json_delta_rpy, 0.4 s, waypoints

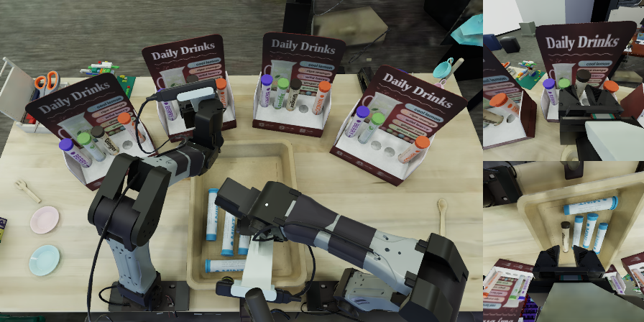R 155 -39 100, 10 -1 -99, 11 99 0, 38. L 535 149 155, 93 31 -20, 31 -95 -6, 27. Camera -13 3 844, 43 1 -90, 0 -100 -2

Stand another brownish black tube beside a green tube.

{"right": {"position": {"x": 4.0, "y": 1.5, "z": -23.5}, "rotation": {"roll": 0.1, "pitch": -0.1, "yaw": -0.1}, "grip": 0.42}, "left": {"position": {"x": 0.1, "y": 0.0, "z": -2.9}, "grip": 0.10}}
